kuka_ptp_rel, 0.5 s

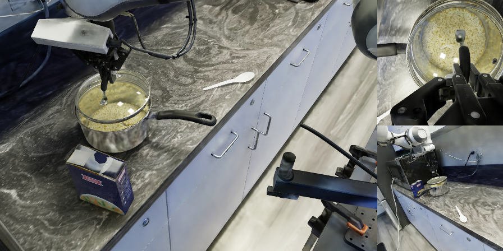R joints 27 45 -14 -61 7 102 85, 711 225 171, -4 -5 -100, 95 31 -5, 14. Camera 226 634 699, 38 -55 -75, -83 -56 0

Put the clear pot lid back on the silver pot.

PTP_REL {A1 0.31, A2 0.21, A3 -0.74, A4 0.32, A5 0.67, A6 -0.35, A7 -0.14}
GRIP(0.0)
